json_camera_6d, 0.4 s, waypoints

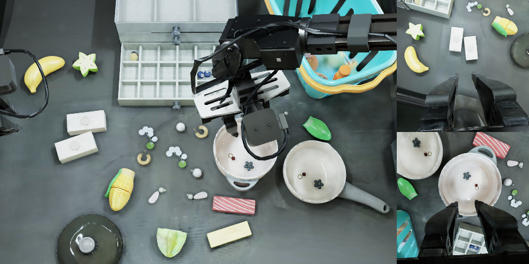R 81 -7 830, 14 59 80, -94 32 -7, 26. L -303 -19 771, 43 19 88, 30 89 -34, 20. Camera 850, 1 -36 -93
{"right": {"position": [0.081, -0.007, 0.830], "rotation": [0.300, 0.744, -0.597, -0.944, 0.322, -0.072], "gripper": 0.026}, "left": {"position": [-0.303, -0.019, 0.771], "rotation": [0.848, -0.415, -0.330, 0.304, 0.891, -0.338], "gripper": 0.020}}

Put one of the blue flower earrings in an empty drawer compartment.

{"right": {"position": [0.097, 0.044, 0.839], "rotation": [0.457, 0.661, -0.595, -0.877, 0.447, -0.177], "gripper": 0.026}, "left": {"position": [-0.304, -0.018, 0.771], "rotation": [0.850, -0.413, -0.327, 0.303, 0.891, -0.338], "gripper": 0.020}}
